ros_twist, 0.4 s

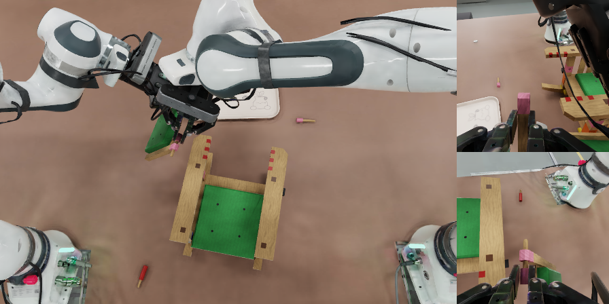R 248 136 265, -41 37 -84, 30 92 26, 12. L 358 122 237, -25 -80 -55, -95 30 -1, 14. Camera -82 7 1034, 35 2 -94, -1 -100 -2

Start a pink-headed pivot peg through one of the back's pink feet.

right_twist: {linear: {x: 0.000, y: 0.000, z: 0.000}, angular: {x: 0.00, y: 0.00, z: 0.00}}
right_gripper: {position: 0.000}
left_twist: {linear: {x: 0.000, y: 0.000, z: 0.000}, angular: {x: 0.00, y: 0.00, z: 0.00}}
left_gripper: {position: 0.000}
